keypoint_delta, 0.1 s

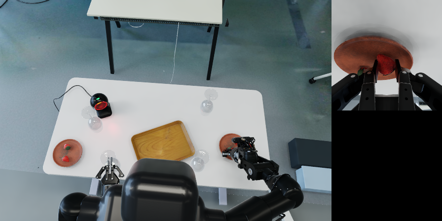R 370 1262 410, -3 89 46, -100 0 -8, 32. L -242 1156 323, -7 -11 99, -100 1 -7, 11. Camera 1293, 2 89 45, 100 -2 0

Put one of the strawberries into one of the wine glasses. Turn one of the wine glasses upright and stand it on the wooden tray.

R501500500488500499512500501 L500500500511500501490500499
